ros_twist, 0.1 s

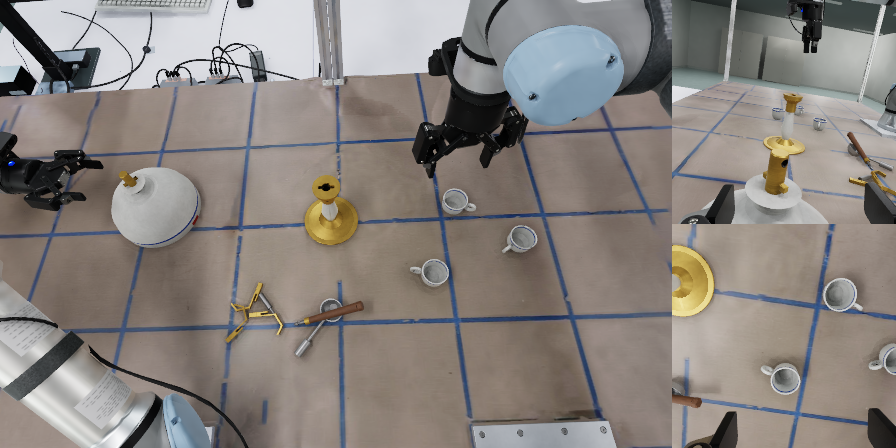R 501 -212 292, -12 -1 -99, 15 -99 -1, 88. L 599 501 170, -7 -99 -9, -98 5 18, 88. Camera 170 -36 814, 42 4 -91, -3 -100 -5

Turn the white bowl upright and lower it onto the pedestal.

right_twist: {linear: {x: 0.000, y: 0.000, z: 0.000}, angular: {x: 0.00, y: 0.00, z: 0.00}}
right_gripper: {position: 0.088}
left_twist: {linear: {x: 0.007, y: -0.037, z: -0.039}, angular: {x: -0.08, y: -0.13, z: 0.08}}
left_gripper: {position: 0.088}
